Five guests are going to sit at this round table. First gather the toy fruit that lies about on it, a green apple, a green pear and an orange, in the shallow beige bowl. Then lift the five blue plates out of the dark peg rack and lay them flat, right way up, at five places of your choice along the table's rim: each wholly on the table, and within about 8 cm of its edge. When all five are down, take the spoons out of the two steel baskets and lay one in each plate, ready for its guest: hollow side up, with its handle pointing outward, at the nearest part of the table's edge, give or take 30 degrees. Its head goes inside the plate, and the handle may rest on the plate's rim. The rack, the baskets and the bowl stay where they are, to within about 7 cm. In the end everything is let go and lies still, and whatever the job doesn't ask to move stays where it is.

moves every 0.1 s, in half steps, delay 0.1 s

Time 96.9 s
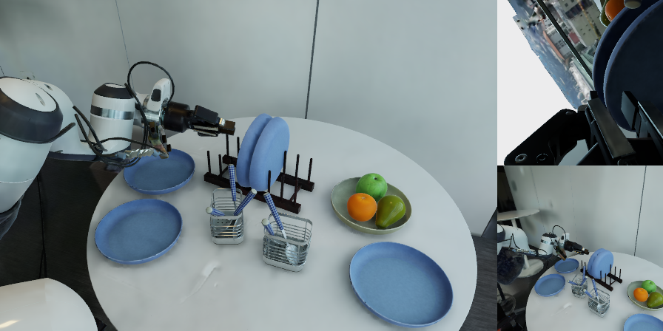C536 R491625452598514485497581558030e417573349

hold
hold
hold
R524502499
R547506495
R559508493
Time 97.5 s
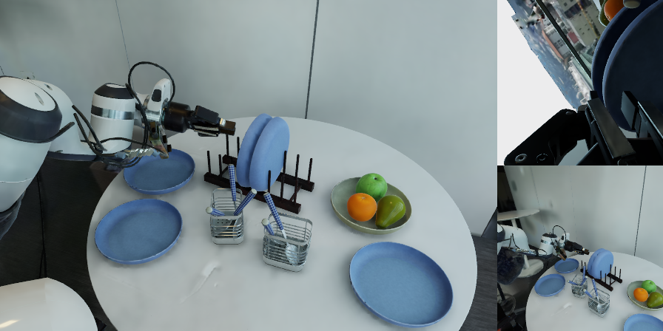C536 R493625452598514485497581558030e417572350

R561508492
R552506495
R540502496
R524500499
R513498501
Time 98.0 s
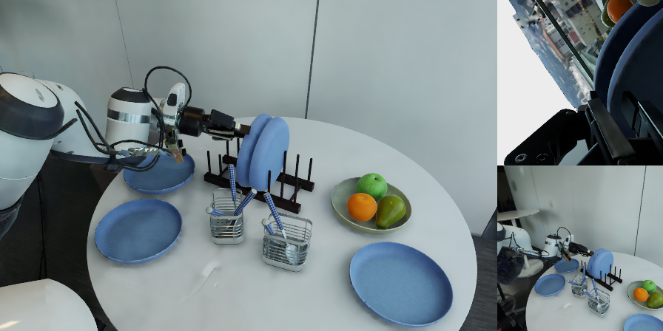C536 R502627450598514485497581558030e418571350

R506498502
R505496504e513490505
R503498503e513490505
R503500503
R504500500
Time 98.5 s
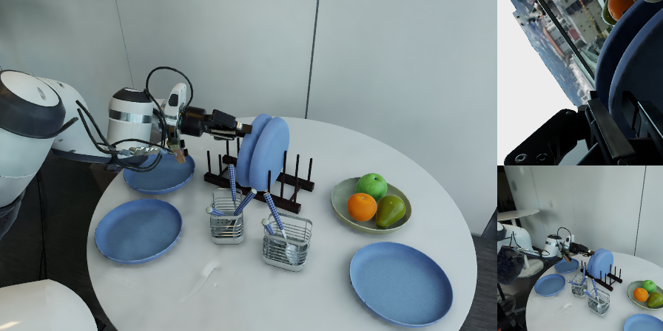C536 R503627451598513486497581558030e418570350

R504498500
R503500499502502501470
R501500498500502500470
R498500499500502500474
R498500499500502500484
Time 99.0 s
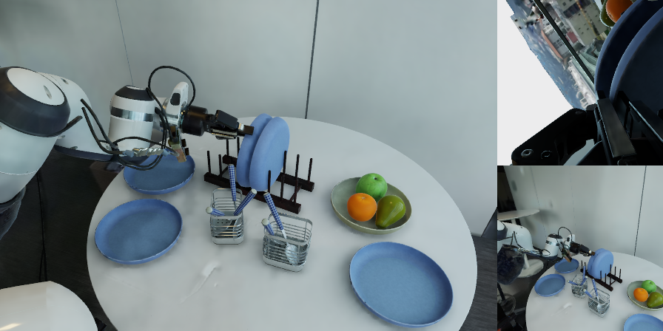C536 R503627450598515485496581559006e419569350

R500476500501500498495
R502458501498500499495
R502428501498500499495
R503404497
R502388494
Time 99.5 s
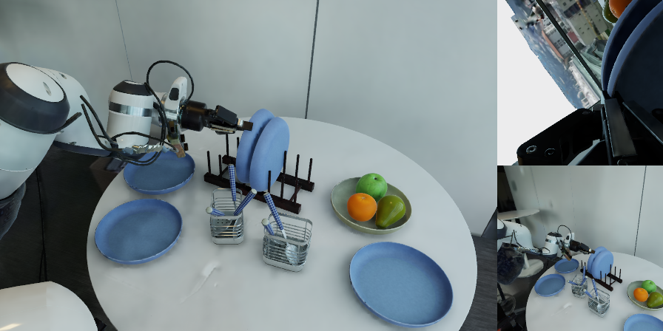C536 R503620452598515485497580560005e419565350

R500380489
R497386486
R496396483
R496432483
R496462483494500498495
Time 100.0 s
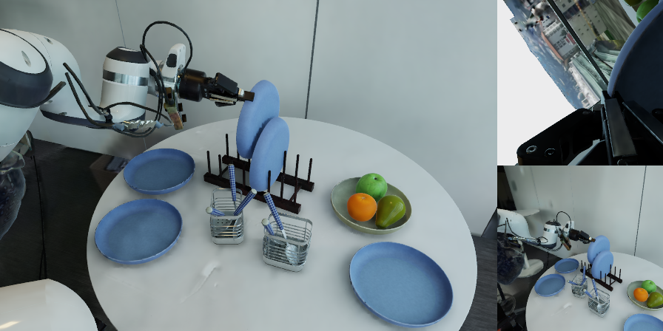C536 R504602452598516485497579561005e418556349

R498484484494500498495
R499492487493498497495
R500492489495498496495
R498488493495498496495
R498488495
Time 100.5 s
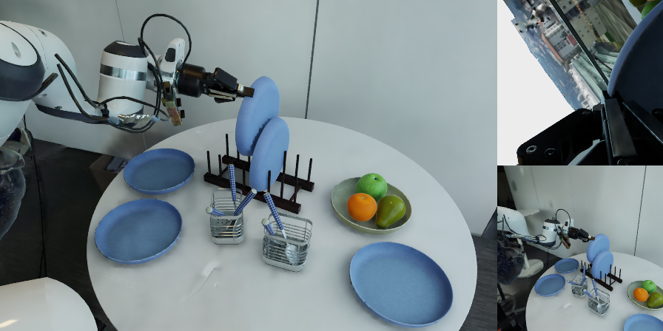C536 R503600451598515484497580560005e417553348

R500492500
R501496503
R503500503
R503502503
hold
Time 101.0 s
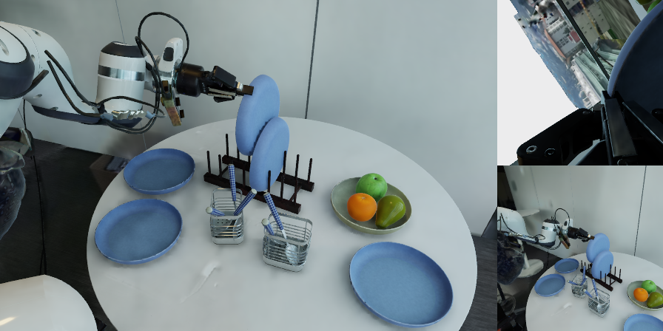C536 R503598450598513485498581559005e415553347

hold
hold
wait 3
R488472497496496505495
R479442494493490508495
R460438482482480512495
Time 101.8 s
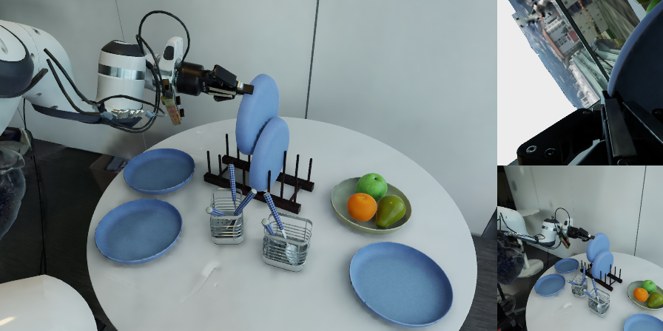C536 R503597451598514486496581558005e414551346

R446442468476470516495
R435466453470466521495
R433484441467464524495
R436498434464462525495
R441502432464460525495
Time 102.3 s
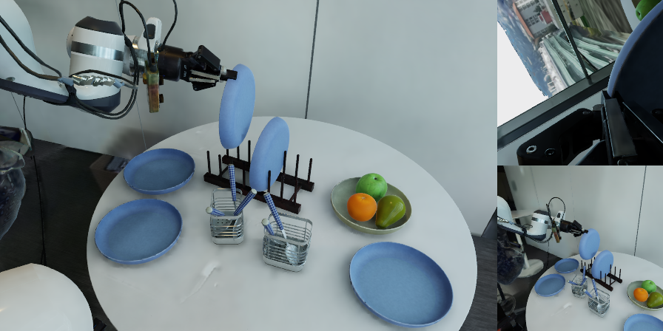C536 R492589449597523502478588543005e408532335

R448504430464460525495
R451504429466462525495
R454506430466462525495
R456506431466462525495
R463508431468462526495
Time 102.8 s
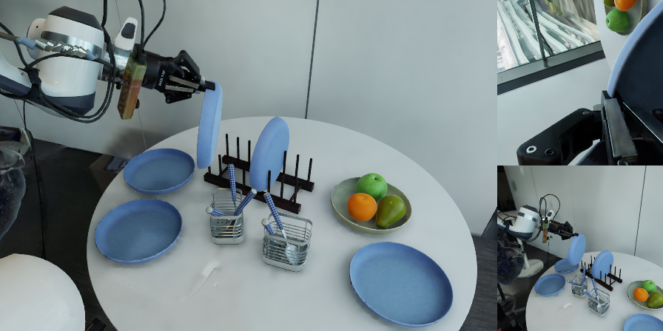C536 R480592439590539519458590514005e409513319

R466510433469462524495
R472514435469462524495
R476516437469462524495e611428426
R481520439469462524495e613438433
R484522442471462525495
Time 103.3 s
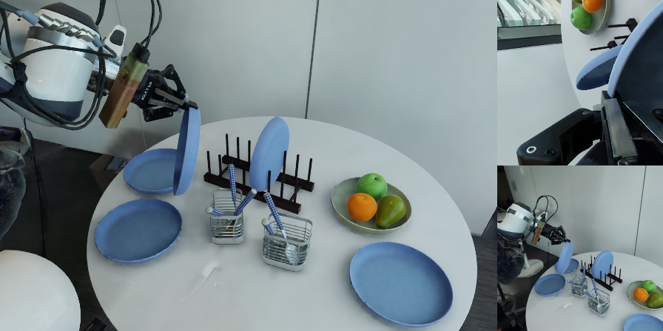C536 R471599427577557530446582482005e422499306

R489524446471462525495
R494526450471464523495
R501528455471464523495
R505532459472464521495
R510536463470466521495
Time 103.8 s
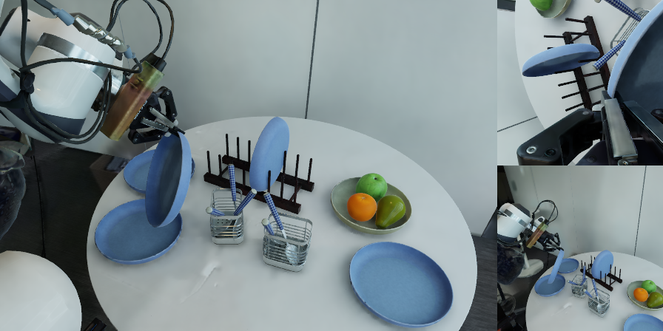C536 R464609416556576535444565448005e436493298

R512540464470468522495
R514542469470468521495
R517544472470468521495
R520546476470468521495
R522550477471468519495
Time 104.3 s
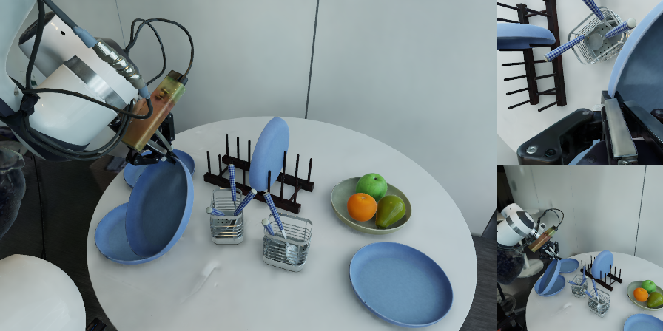C536 R460620407535590528453542423005e441492297

R526554482472468517495
R527558485472468517495
R530564488470468516495
R532566491470466516495
R532570491470466516495
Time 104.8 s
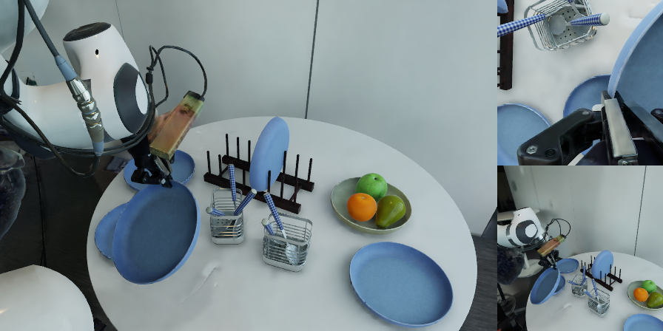C536 R458631399515598516471520407005e440494301

R531570493468466515495
R529570497467468517495
R526572500466468516495
R525576501465468518495
R525578503464468520495
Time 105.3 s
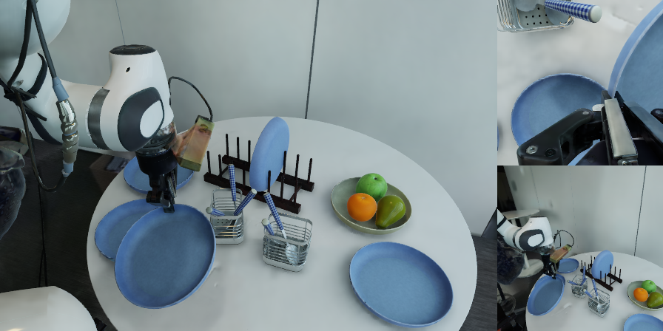C536 R459642394503600500492501400005e438498310

R524582505464468520495
R524584505465468523495
R521588506465468523495
R519590507465470523495
R519572512474480518495
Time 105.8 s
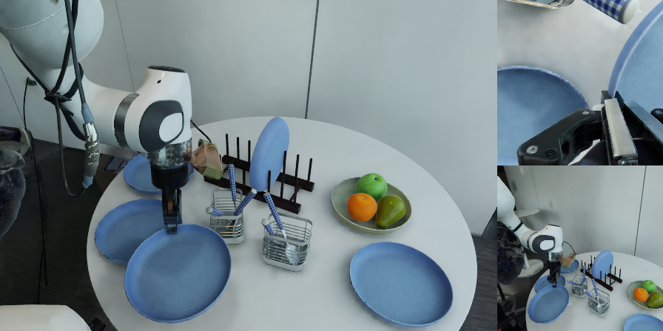C536 R459655389494598479520480404005e439506323

R517568517482490512495e523568572
R517562517488498508495
R516556515491502507495
R519548512491504505495
R520542510491504505495
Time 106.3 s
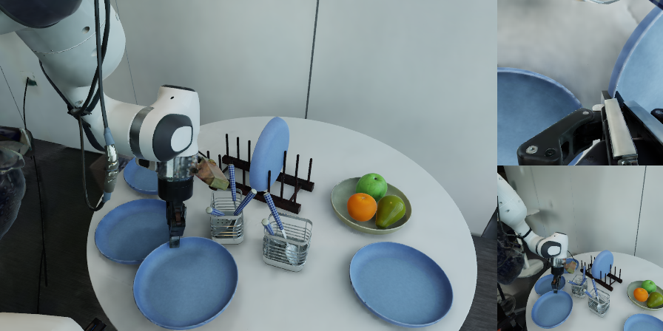C536 R459666389492595470531473409005e441515333

R520538510494504504495
R520536510494506504495
R518534509494506504495
R517534511494506504495
R517534511494506504495
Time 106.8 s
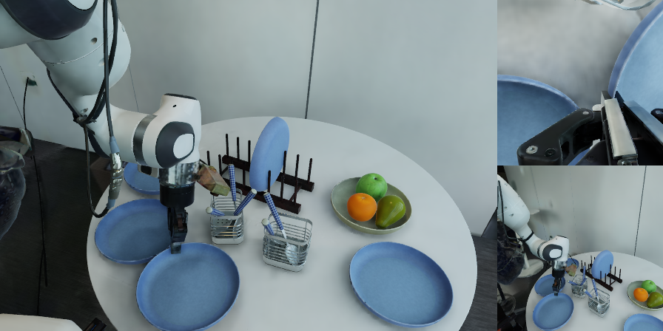C536 R459670389492594468533472410005e441518336

R519528512494508504495
R519524512496508505495
R518518509496508505495
R518516509496508505495
R516514508496510505495
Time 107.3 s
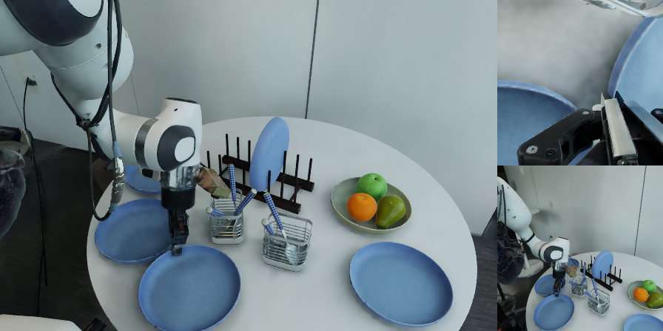C536 R459672389492594467534472410005e441520337

R516514508497510503495
R514514508497508503495
R510510506497504503495
R503506503
hold
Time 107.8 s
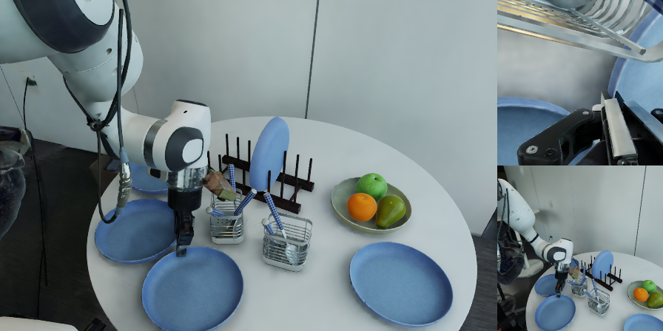C536 R462674390489593466531471409005e443522339

R496498500
R496496499
R499496497
R501496498
R501496498
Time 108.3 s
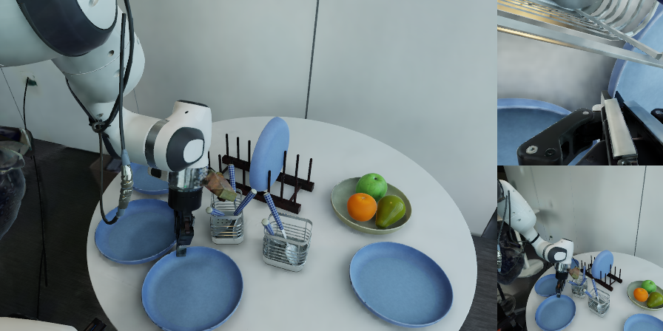C536 R461674391489593466531471410005e443523339

R501496498
R501496498
R501496498
R501496496
R501496498
R501496498
R501496496
R501496498
R501496496
R500496496
R500498496
R500498496
R500500496
R500500496
hold
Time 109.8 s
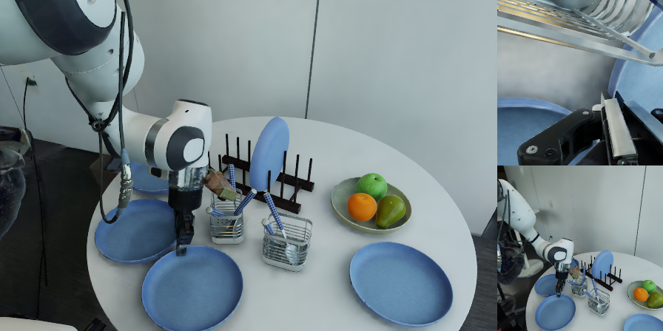C536 R461673390489593466531470410005e443523339

hold
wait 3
R501510503500500496495
R502520501498500493495
R501520503498500493495
R503520503498502493495
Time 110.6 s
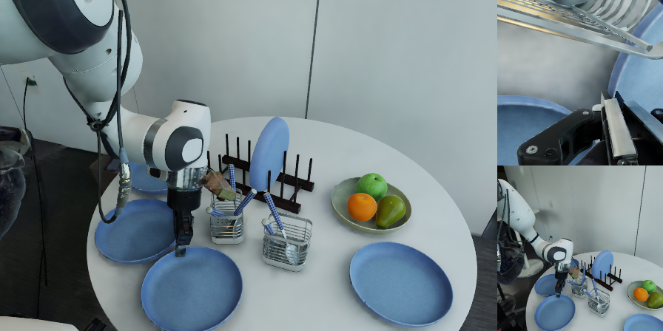C536 R461673390489593465531470410005e443522339

R507520505500502494517
R509518506500502494517
R512498513500502494516
R511476521500502494506
R515444538500500485508
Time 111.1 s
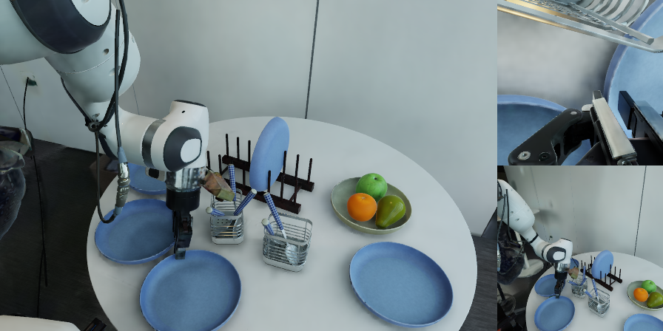C536 R461673390490593465530470410022e441522338

R516414552499498476508
R517400560499498463505
R515400564499498454500
R517410565498498450500
R520420568499498448500
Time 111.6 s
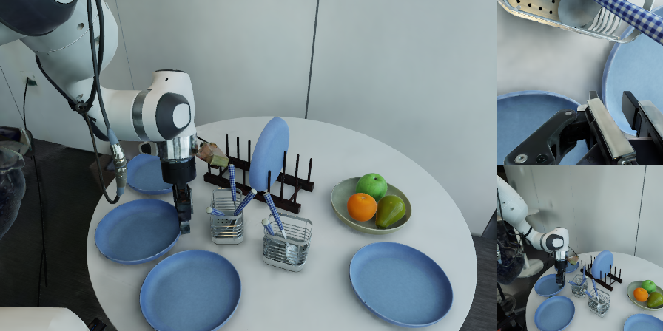C536 R464659399508594466526465410030e436518335

R527430573498498445500
R534434578498498445500
R540440585499498444500e460550529
R541446592499498442500e460566540
R544452595499498442500
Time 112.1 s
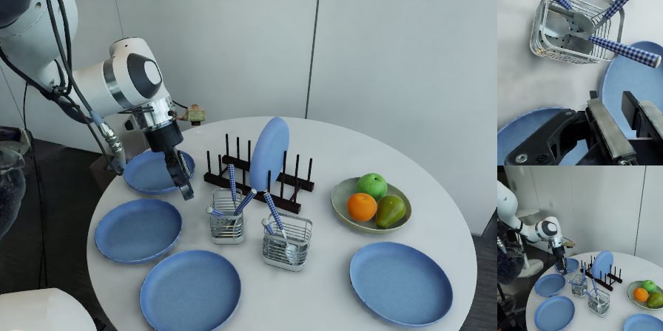C536 R468642411540586467515459410030e426520335

R545456599500498440500
R546460602498498439500
R545464604498498439500
R534482582499498454500
R538490584501498455500
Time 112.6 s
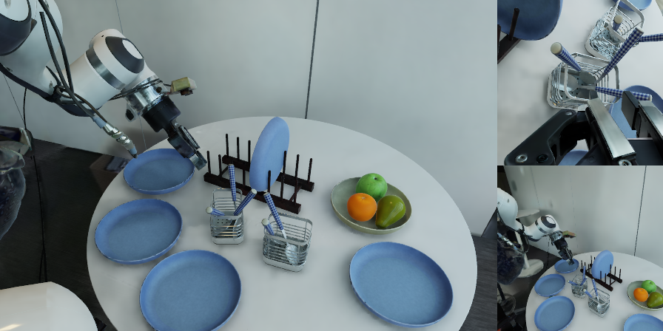C536 R475632424563571467504456410030e421530340

R546490585500496451500
R539494571499498459500
R544506567499496459500
R549516560501498460500
R554520554500498461500
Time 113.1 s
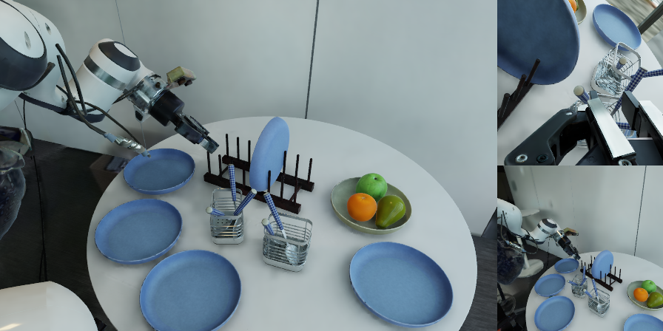C536 R483628435579553469494456410030e419547346

R555528541500498468500
R548532530500498474500
R541530521502498479500
R531526514500498483500
R525522512501498486500
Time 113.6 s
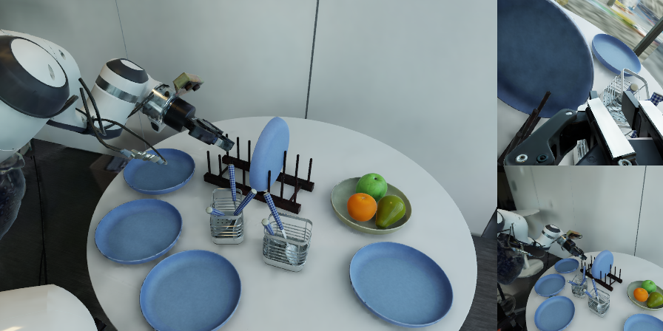C536 R491630439586540469488457411030e420558350

R522522511501498487500
R520522510503500488500
R522524511503498488500
R522526511502498490500
R515526510501498492500
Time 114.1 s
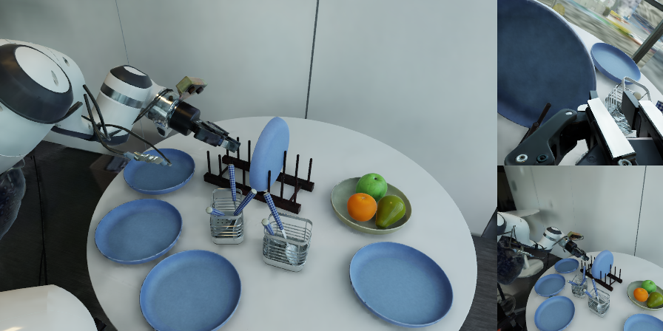C536 R494630439588536469486458410030e421560350

R511524511500498494500
R506522513
R504522512
R504520510
R504520510
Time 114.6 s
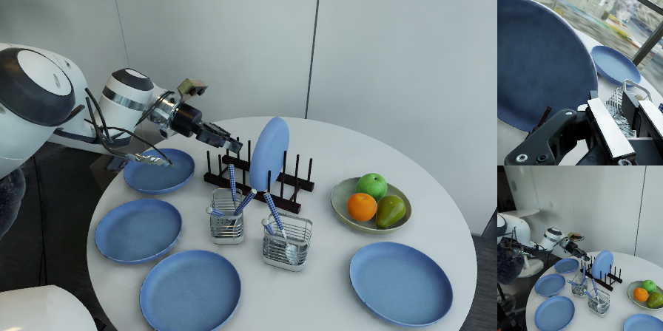C536 R495631439589534470486458410030e421562351

R503520508
R500516504
R499510502
hold
R496496500
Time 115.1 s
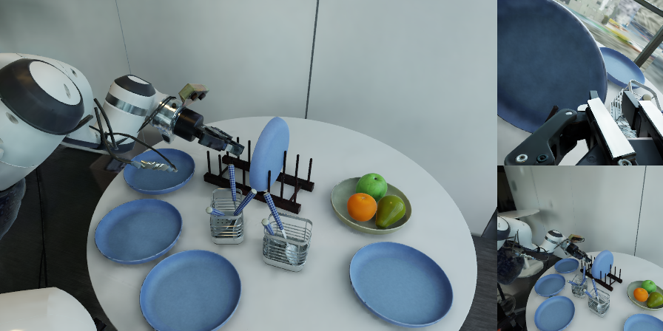C536 R496634440590533470485458410030e423565351

R496496499
R497498497
R500500496
R500500496
R500500496
R520506487501502503500
R541512478502502505500
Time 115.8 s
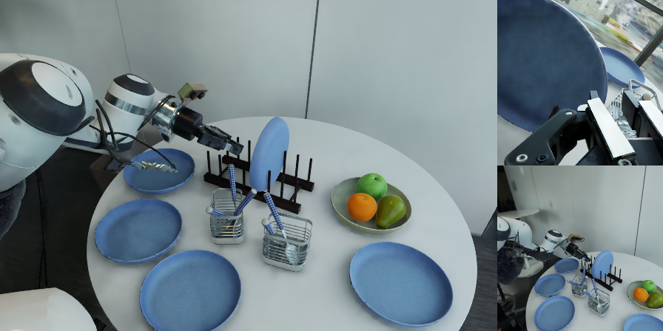C536 R496634441590533470485459410030e423565351

R553518476
R556518477
R546514482
R534510485
R519504490
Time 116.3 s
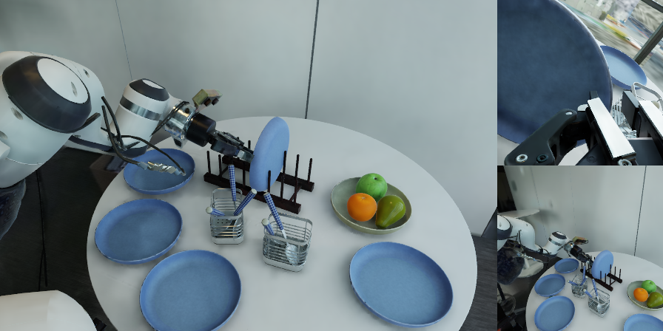C536 R505637437589534468484458410030e425564352

R509498495
R503496497
R503494499
R503496499
R501496496
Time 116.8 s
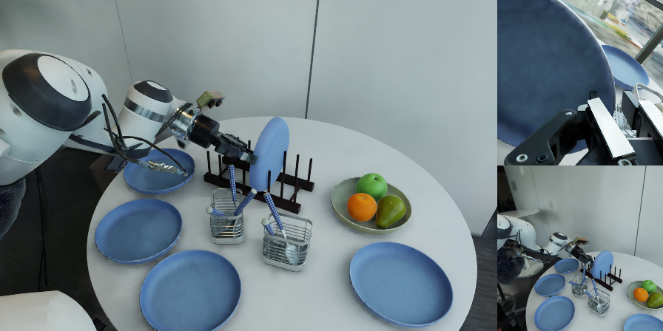C536 R506638437589535469485459410030e425563352

R500496494500500500470
R500498494500500500470
R501498496500500500474
R503498499501500498484
R503472499499500497495
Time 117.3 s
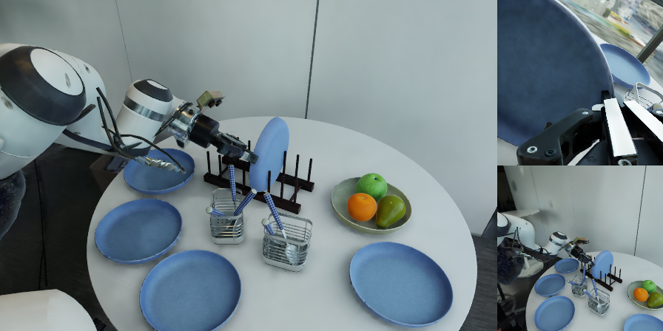C536 R506638436588536470486459410006e424560351

R504446501501500498495
R503410503501500498495
R501384503
R499364497
R498354493
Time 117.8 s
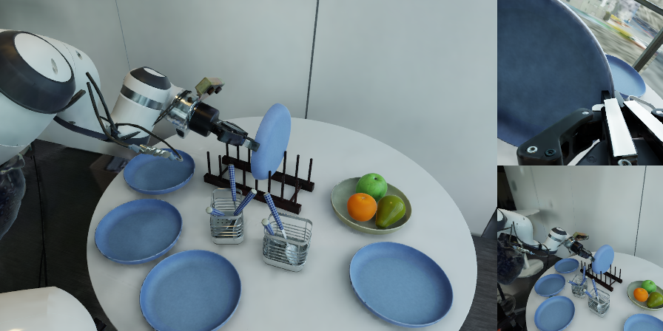C536 R507626437589534471485461409006e423555350

R502352479503510503495
R508352469512518503495e514414475
R514364460521528502495e524424477
R518376455530534501495
R522386451535538499495
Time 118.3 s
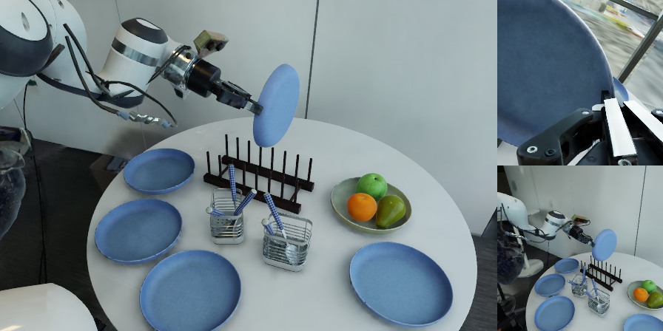C536 R509597433586538466476470408006e424539345

R525394448537540499495
R523404442539540500495
R520410439542542504495
R517418429542542504495
R515422424543542504495
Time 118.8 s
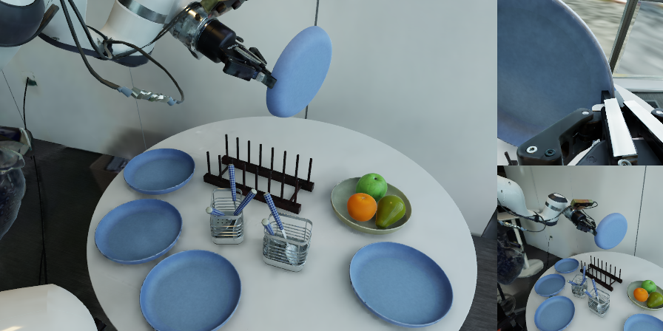C536 R516578422578544456454493411006e427527340

R510438416542540504495
R501452410540538503495
R492470424531530504495
R485496423531528504495e510430437
R483514422533528502495e512430432
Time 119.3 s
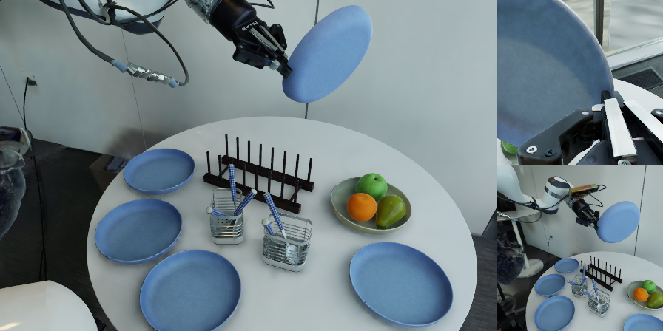C536 R520570407569553451436511424006e430515331

R486516437531524504495
R491528441532524502495
R492536443535526499495
R492532454532522500495
R491542458534524501495
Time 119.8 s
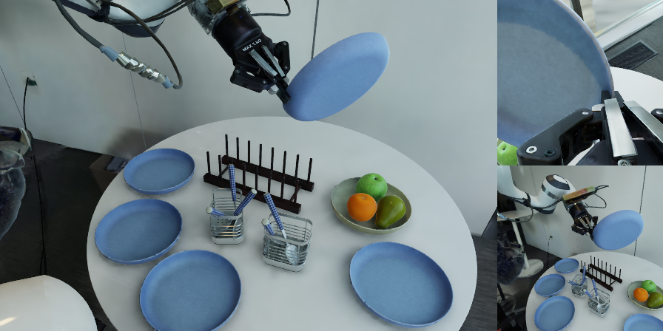C536 R519578394561561449425523438006e432506322

R488548459537526499495
R491540468532524500495
R488546470534526501495
R489550474537530499495
R490540481534528501495
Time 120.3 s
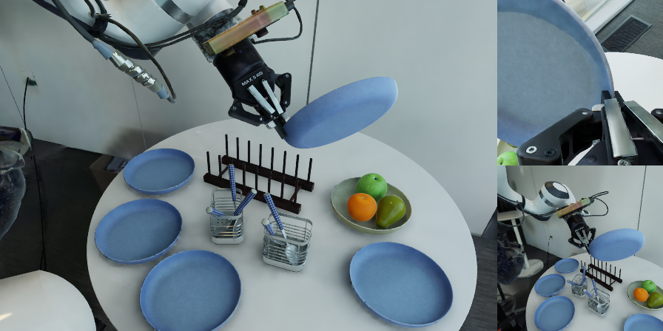C536 R517590385555568451418532452006e433501316

R490546481537530499495e527476465
R491550484539530500495
R494540489534528501495
R494544489536530501495
R495548491537532499495
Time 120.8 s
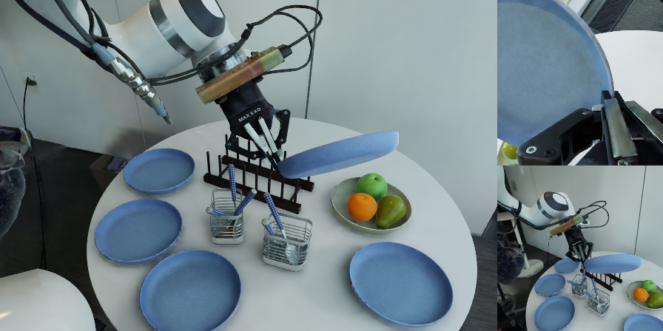C536 R515604378549575456413540472006e436498311

R500538496534528501495
R500542494535530499495
R501548496537534499495
R504538500532530500495
R506542500533532498495
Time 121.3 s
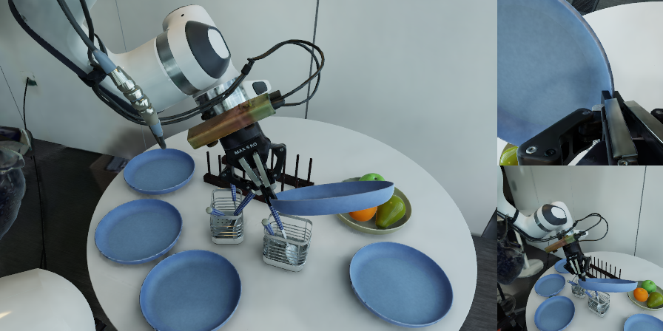C536 R511620372542583463410544495005e439497308

R508546501536534497495
R512538507533530498495e513500501
R513542505533532498495
R517548507536534497495
R522540511531532497495
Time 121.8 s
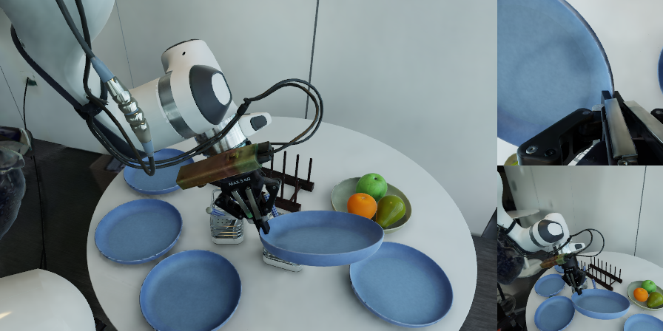C536 R508633368538589473411543518005e439497309

R525548508531532497495
R530556510532534495495
R535548514526532493495
R540556514527532491495
R541562516530534490495
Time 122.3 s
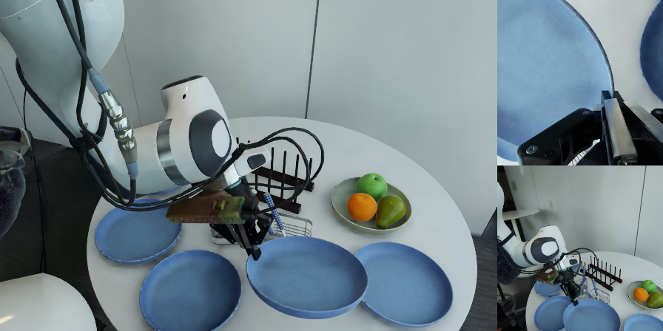C536 R504646365532593483416536540005e439499312

R545554518525530491495
R546562514525530491495
R547568517525530491495
R546570518525528491495
R549566517517522490495
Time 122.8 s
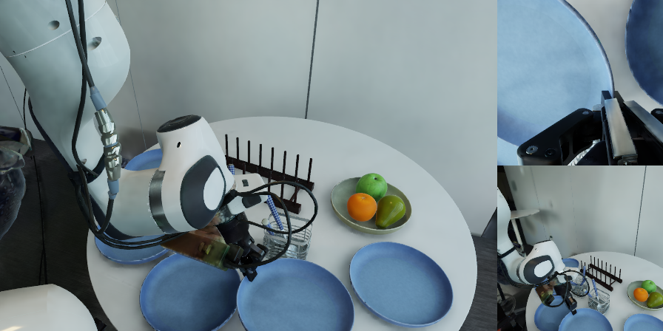C536 R502658363531595492423530557005e438504320

R550558520510516491495
R551548524507512492495
R551540529505508493495
R553532534505508493495
R554526537505506493495
